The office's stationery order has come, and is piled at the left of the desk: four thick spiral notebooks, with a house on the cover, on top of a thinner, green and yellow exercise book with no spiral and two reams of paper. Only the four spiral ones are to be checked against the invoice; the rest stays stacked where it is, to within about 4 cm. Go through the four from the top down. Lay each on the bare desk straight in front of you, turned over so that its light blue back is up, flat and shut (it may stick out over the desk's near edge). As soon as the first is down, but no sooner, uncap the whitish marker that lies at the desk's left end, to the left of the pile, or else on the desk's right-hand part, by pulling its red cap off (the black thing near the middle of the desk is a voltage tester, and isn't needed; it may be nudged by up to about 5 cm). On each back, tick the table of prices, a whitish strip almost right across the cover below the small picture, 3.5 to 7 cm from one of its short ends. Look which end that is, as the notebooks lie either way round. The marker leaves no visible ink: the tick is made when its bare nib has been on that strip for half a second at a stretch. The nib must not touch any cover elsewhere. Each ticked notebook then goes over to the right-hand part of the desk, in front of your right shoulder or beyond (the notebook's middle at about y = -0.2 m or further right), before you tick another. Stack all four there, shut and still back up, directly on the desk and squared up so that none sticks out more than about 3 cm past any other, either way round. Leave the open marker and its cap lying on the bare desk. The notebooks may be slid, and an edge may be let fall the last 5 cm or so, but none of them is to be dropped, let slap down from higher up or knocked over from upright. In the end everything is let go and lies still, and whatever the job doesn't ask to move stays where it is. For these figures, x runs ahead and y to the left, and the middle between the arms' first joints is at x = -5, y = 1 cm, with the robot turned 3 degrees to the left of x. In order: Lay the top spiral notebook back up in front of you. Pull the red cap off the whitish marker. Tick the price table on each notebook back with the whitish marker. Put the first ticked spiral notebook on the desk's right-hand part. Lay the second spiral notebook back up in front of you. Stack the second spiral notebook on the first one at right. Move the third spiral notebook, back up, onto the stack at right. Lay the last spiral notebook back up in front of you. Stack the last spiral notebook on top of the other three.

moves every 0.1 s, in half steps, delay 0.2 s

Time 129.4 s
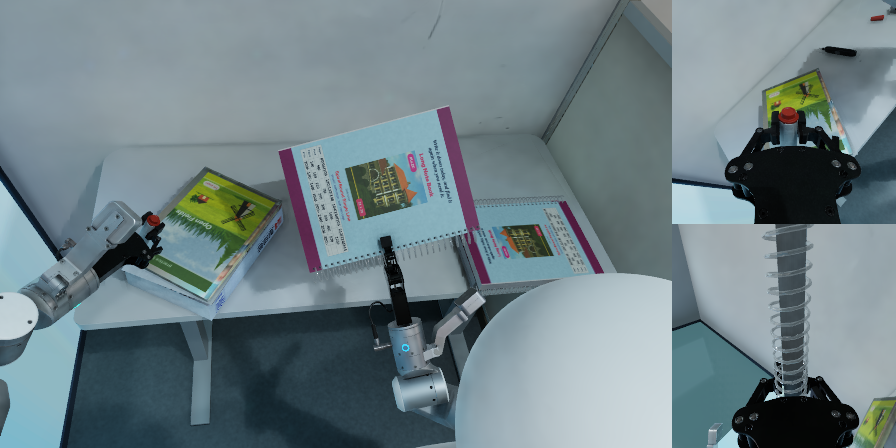C552 R536669371472445578507580559019e627699288 L448659369540530587579536451018e425636232

R523618513459506507490e485518438 L628516541499512470490
R524606505463508506490e481516435 L634526546499512472490
R528598499465510506490 L635534550499512476490
R529590497467508508490 L637542554498510480490
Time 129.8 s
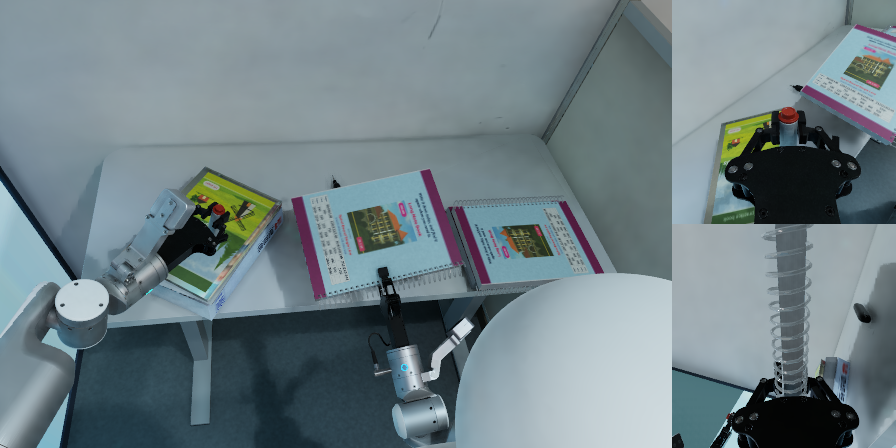C552 R541700374476475594504596527019e625703275 L472660377552519584582517445018e423636245

R525582495469508508490 L630548559498508482490e521542615
R514554498483506504490 L621556554498508484490e530552606
R506530501496504502490e481506476 L609560549500506486490
R502516504e478504479 L592564537499506492490
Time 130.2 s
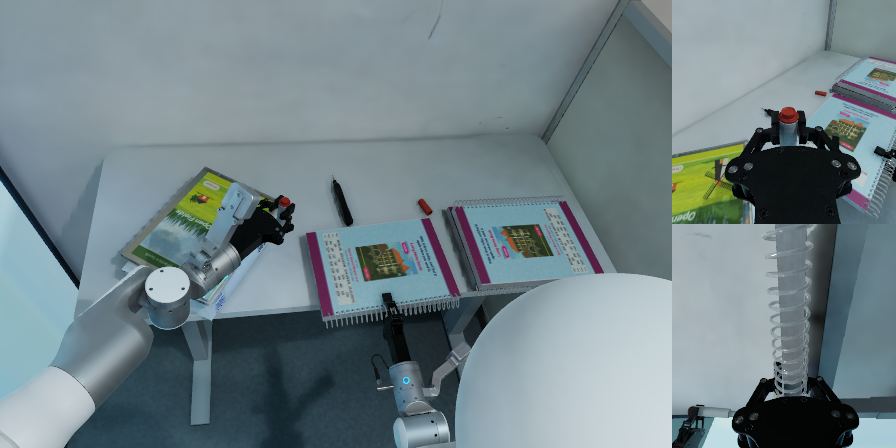C552 R547723373483500598501600500019e623705267 L498668389558510581581505441018e425640266

R502520504 L579566527498504496490
R502512504502500502526 L564568523
R502502502500500502526 L560566517
R504500502500500500521 L535540508
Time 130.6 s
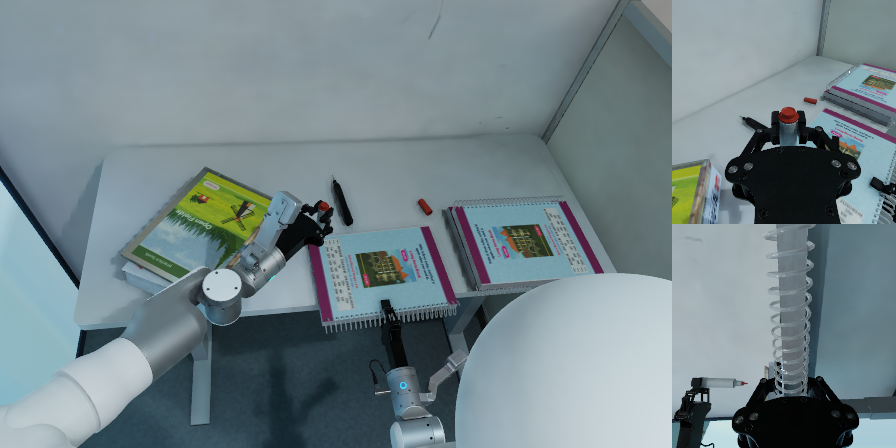C552 R547728373483500599500600500020e620706264 L515681397560507580580500440018e432648282

R502498500500500500505 L516514502
hold
hold
hold
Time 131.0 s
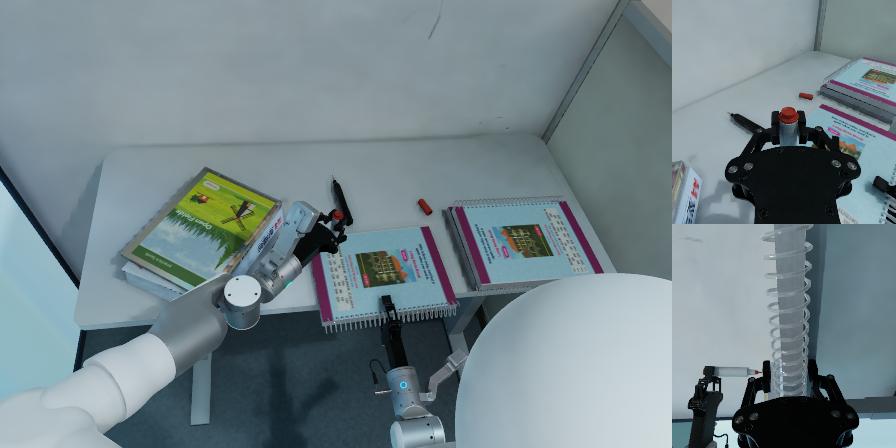C552 R547728374483500599500600500043e619706264 L520687399561507579579500439018e436652287

hold
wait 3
L505528507498500502490
L513558514496500504490
L515564512
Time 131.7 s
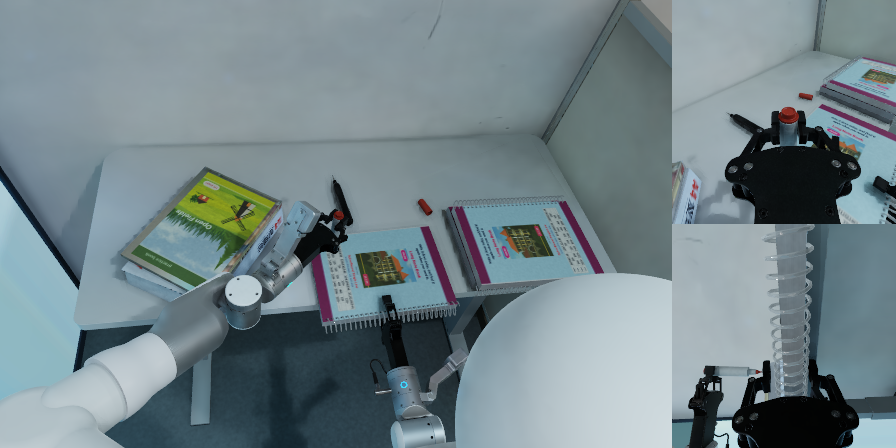C552 R547728374483500599500600500043e620706264 L521688399561507579579500439018e437652288

L513552508
L506540503
L504532498
L500520498
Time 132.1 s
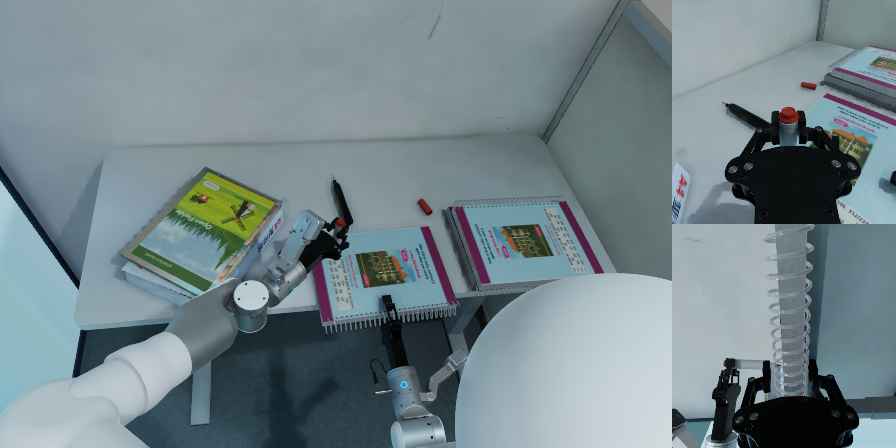C552 R547728374483500599500600500043e620706264 L523698402560509579579500439018e441656291

L500516496
L500514496
L500514496
L500514496
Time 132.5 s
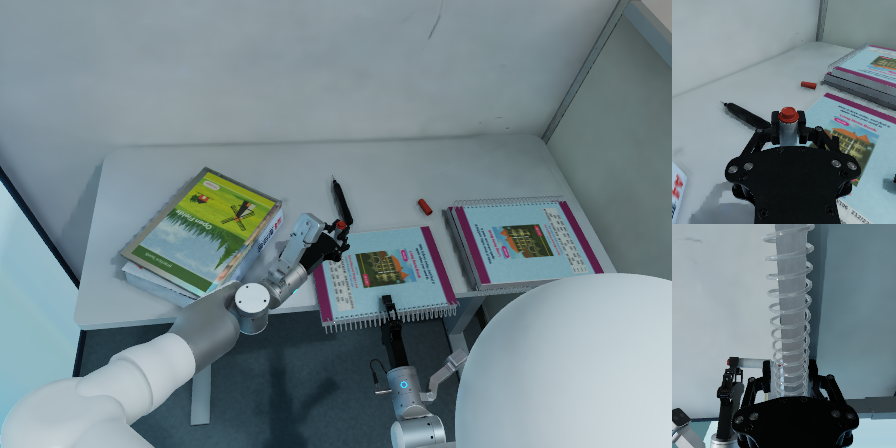C552 R547728374483500599500600500043e620706264 L523700402561508579579500439018e442657292

L498514496
L498512496
L500512496
L500512496
L498512496
L498512496
L500512496
L500510496
L498510496
L498512496
L500512496
R500500500500500500460 L500476496
R500500500500500500460 L498442496
R500500500500500500470 L476396497496502504490
R500500500500500500482 L451362502497500506490
R504466500500500500482 L425358503494500515490
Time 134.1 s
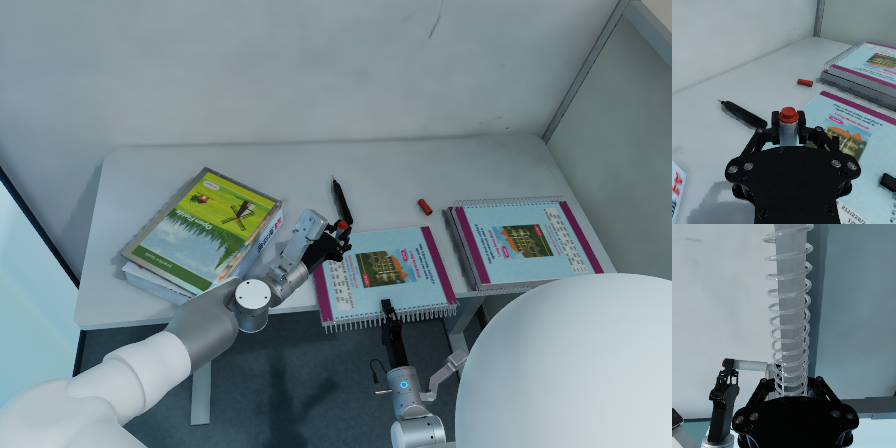C552 R547728374483500599500600500019e620706264 L523696400561513578579499438017e439653290

R508430501500500500482 L416378496487504525490
R512396503 L442424497480504538490e482444480
R511374505508500503490 L476474495472504547490e506454517
R555392512510500503490e551486492 L511508493470508547490
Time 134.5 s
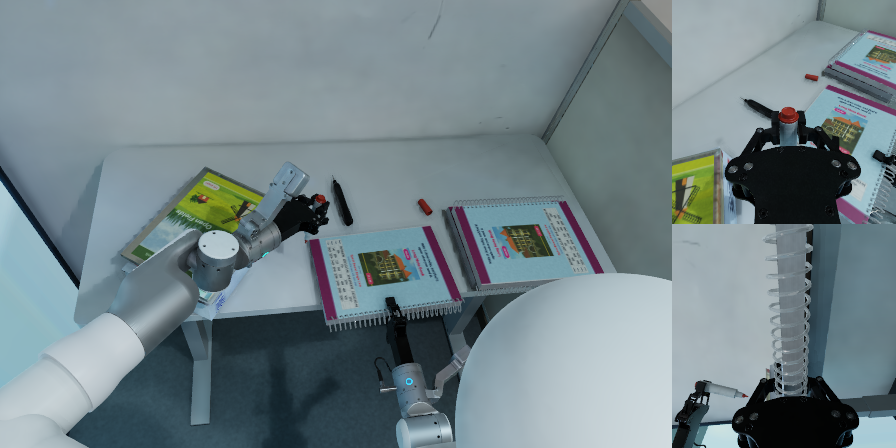C552 R549723373484505599501600495019e624705264 L509677399559534573577504436017e432639284

R599426515510500503490e570478470 L523526497468510549490
R645466521506506501490 L532552498466510548490
R653474522506506501490 L538564500468510549490
R657472520508506499490 L540580503473510541490
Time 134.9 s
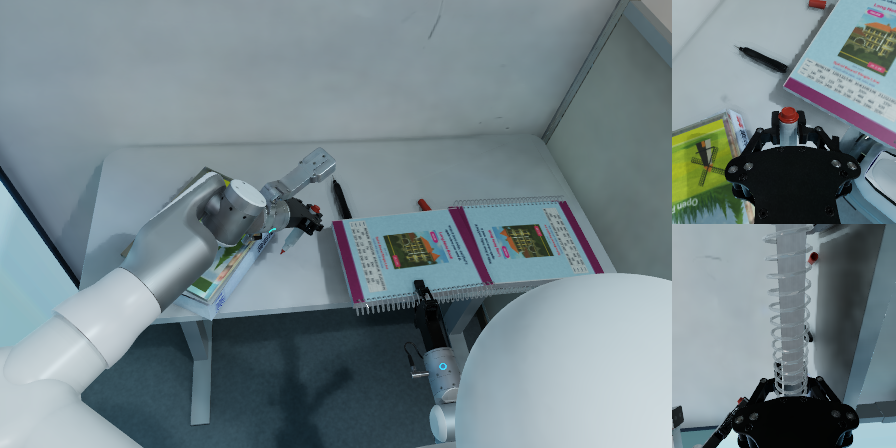C552 R564709375484504599500600496019e637700262 L508685396542572556571513430017e438631293

R657474520508504499490 L543584507478508534490
R656476522506504499490e562446455 L540592507480506530490
R658476522506506497490e547450455 L543594509483506526490
R653478520508506499490 L537588508486504520490
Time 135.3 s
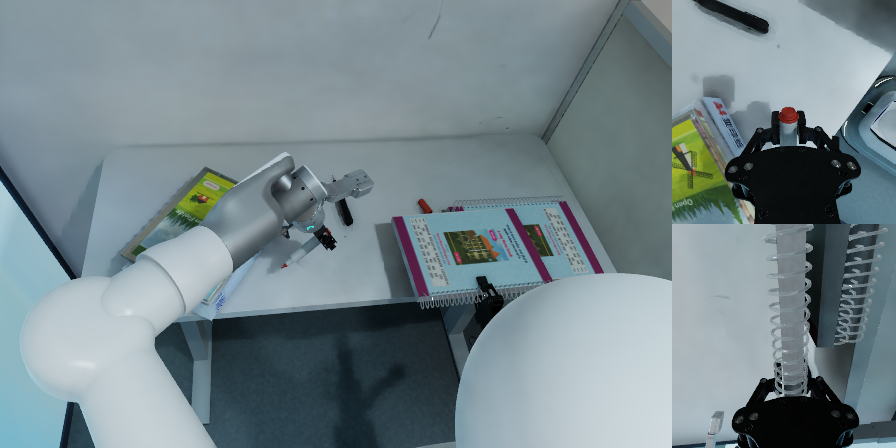C552 R596709379487504599499600496019e655689255 L514704396519591537562518424017e456628309

R645484519506506499490 L536582506486504518490
R601502514506504497490e499494476 L524558505493504511490
R567520512506502497490e476520481 L518536504500502504490
R532528506 L505526507
